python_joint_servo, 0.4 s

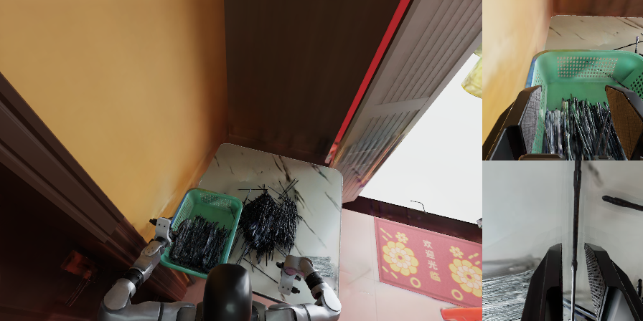R joints -23 -64 30 -2 -43 -48 67, 189 -223 24, -1 1 -100, 31 95 0, 16. L joints -21 118 -40 -24 -106 -15 -3, 331 234 248, 90 -25 -35, -26 -96 1, 49. Camera -56 -18 1102, 64 0 -77, 2 -100 1
right.servo_j([-0.400, -1.110, 0.521, -0.042, -0.749, -0.837, 1.168])
right.gripper.move(0.016)
left.servo_j([-0.359, 2.066, -0.693, -0.427, -1.847, -0.261, -0.044])
left.gripper.move(0.049)

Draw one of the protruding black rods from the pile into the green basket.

right.servo_j([-0.404, -1.075, 0.538, 0.004, -0.811, -0.852, 1.124])
left.gripper.move(0.050)
